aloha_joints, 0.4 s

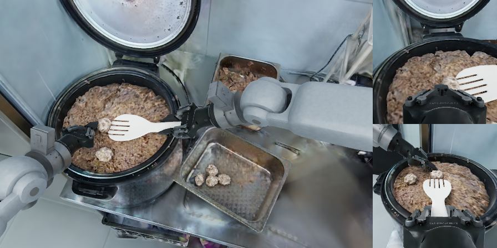R joints -128 -57 85 104 94 -12 -20, 474 94 306, 16 79 -59, 98 -18 3, 33. L joints 148 -5 -101 -126 -92 26 -16, 518 284 265, 80 -27 -54, -33 -94 -1, 0. Camera 95 34 951, 51 -1 -86, -2 -100 0
[2.587, -0.083, -1.762, -2.191, -1.604, 0.449, -0.278, 0.00, -2.241, -0.989, 1.478, 1.811, 1.649, -0.204, -0.344, 0.33]

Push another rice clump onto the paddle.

[2.585, -0.036, -1.761, -2.244, -1.659, 0.437, -0.380, 0.00, -2.243, -0.987, 1.478, 1.810, 1.647, -0.205, -0.345, 0.00]
